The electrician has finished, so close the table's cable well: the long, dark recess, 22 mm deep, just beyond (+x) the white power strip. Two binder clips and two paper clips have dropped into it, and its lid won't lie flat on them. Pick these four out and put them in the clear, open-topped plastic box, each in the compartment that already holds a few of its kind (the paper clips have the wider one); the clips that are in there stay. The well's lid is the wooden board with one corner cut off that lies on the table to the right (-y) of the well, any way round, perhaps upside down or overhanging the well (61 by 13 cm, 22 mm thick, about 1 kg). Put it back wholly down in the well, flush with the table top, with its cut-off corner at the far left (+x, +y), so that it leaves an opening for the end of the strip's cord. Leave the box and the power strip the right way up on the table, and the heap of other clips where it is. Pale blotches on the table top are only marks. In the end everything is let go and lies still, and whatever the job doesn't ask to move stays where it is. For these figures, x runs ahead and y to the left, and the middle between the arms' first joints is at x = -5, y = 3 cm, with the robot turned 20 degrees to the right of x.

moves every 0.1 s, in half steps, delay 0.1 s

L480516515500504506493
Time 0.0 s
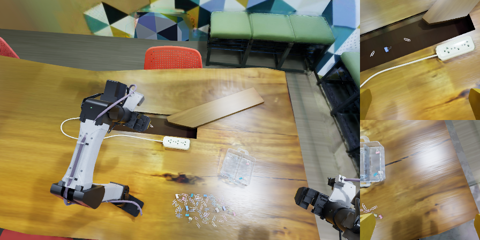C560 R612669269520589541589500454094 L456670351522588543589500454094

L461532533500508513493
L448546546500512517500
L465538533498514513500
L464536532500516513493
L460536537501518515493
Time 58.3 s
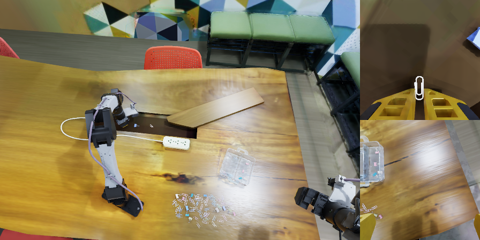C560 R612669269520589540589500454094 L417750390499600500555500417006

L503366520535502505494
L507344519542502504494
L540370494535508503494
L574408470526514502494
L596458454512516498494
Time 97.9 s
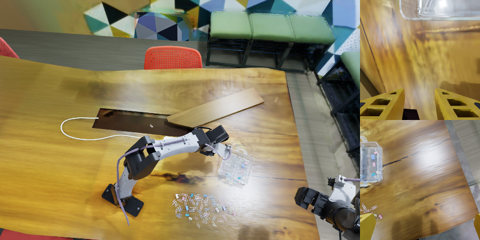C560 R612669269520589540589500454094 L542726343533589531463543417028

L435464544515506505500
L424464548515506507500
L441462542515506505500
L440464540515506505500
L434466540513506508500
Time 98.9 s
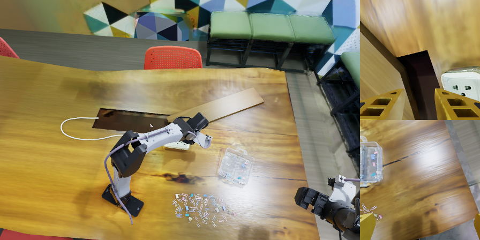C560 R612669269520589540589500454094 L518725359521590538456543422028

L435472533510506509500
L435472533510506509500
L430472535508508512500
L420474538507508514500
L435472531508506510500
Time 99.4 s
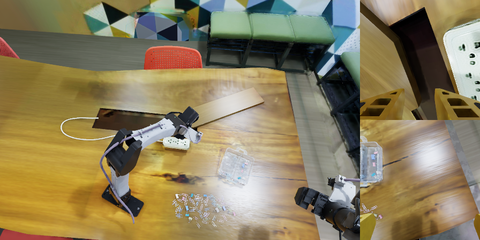C560 R612669269520589540589500454094 L505725366513591540451541423028

L437474531508508510500
L429474533507508513500
L420476538505510515500
L437474531506508511500
L438474530506508511500
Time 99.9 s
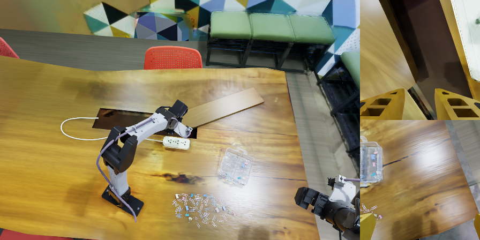C560 R612669269520589540589500454094 L491726374505592540447536424028

L433474532505508513500
L425476539505510515500
L440474536506508511500
L441476538504508511500
L436478541502508512500
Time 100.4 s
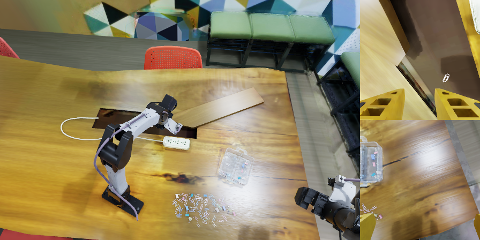C560 R612669269520589540589500454094 L478726380498592539443531424028

L431478550503510514500
L447480542504508511500
L449496537498510513500
L447508537495510515500
L446514538492510513500
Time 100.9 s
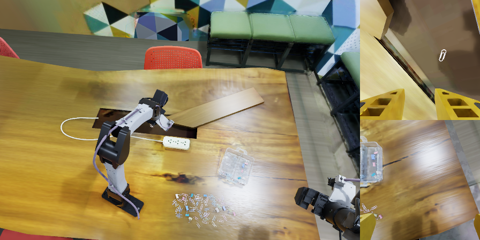C560 R612669269520589540589500454094 L466727386491593537439524425028

L454506531495508510500
L473506520496508508500
L488508515498508505500
L494512508495506504500
L494512508497504503500
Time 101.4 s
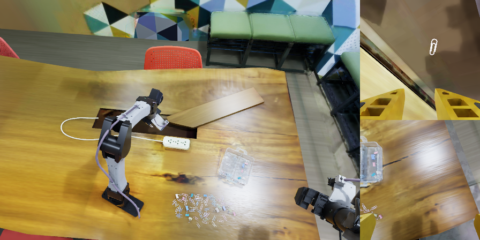C560 R612669269520589540589500454094 L459733389486594530436514425028

L495504510499504503500
L496500512499504503500
L494500513
L494500513501502502500
L495500510499502503500
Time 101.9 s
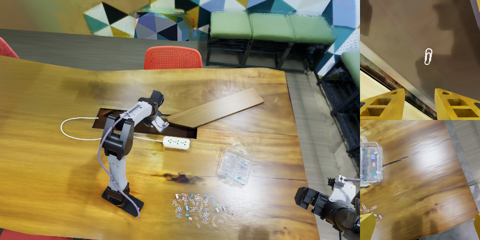C560 R612669269520589540589500454094 L459738388485595526435510425028

L495498510
L496492512
L496486512
L496484512
L496484512
L496484512
L496484514
L496484512
L496484512
L496484512
L496484512
L496484512
L498486511
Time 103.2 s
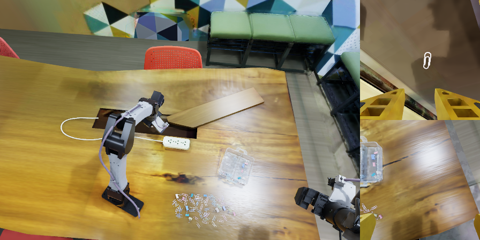C560 R612669269520589540589500454094 L459739388484595525434509425028

L498488507
L498492505
L497494503
L497494503
L497494503
L497494503
L497494503
L497494503
L497494503
L499494503
L499494503
L499494503
L499496503
L498500501
L498508501498500501500
L497514497
L497514497
L496518495496500501500
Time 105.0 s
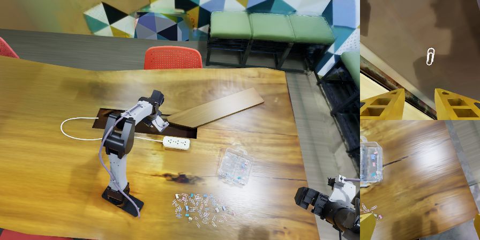C560 R612669269521589540589500454094 L459739389484595526433509426028

L496522495494500502500
L495528493492500503500
L496524495494500502500
L497520497
L497520497496500501500
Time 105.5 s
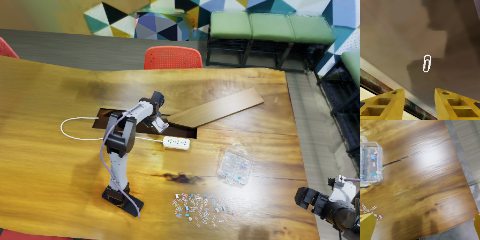C560 R612669269521589540589500454094 L459742388483596523433506426028

L496524495494500502500
L498522494
L499520496
L498520494496500501500
L498526494
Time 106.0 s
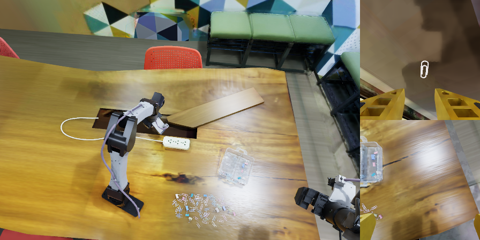C560 R612669269521589540589500454094 L458744388482596521433504426028

L498524494494500502500
L495524493
L497524492494500502500
L497526491494500502500
L497524492
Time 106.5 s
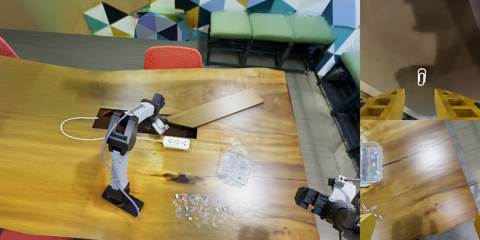C560 R612669269521589540589500454094 L458747387482596519433502426028

L497522492494500502500
L495524491
L495526491494500502500
L497522491
L497524491494500502500
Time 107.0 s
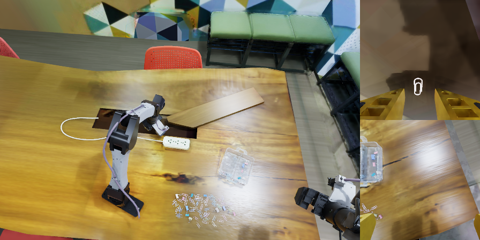C560 R612669269521589540589500454094 L458749386481597517433499426028

L496526489494500502500
L494528489492500503500
L496526489494500502500
L500500500500500500500
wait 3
L501500502
L501498502
L501498502502500499472
